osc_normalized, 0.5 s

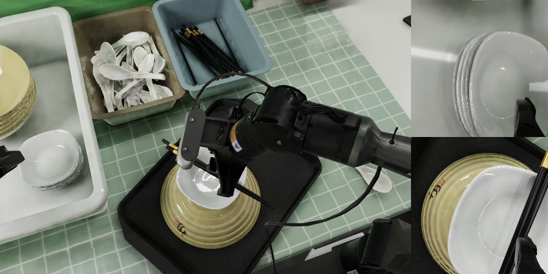R 226 -68 185, 23 25 -94, 89 -45 10, 27. L 369 295 134, 52 -46 -72, 4 -83 56, 20. Camera 7 21 749, 43 -14 -89, -31 -95 0

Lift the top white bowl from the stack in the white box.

[-0.027, -0.013, 0.047, -0.019, -0.106, 0.209, 0.45, 0.072, 0.085, -0.200, -0.007, 0.004, 0.022, 0.61]
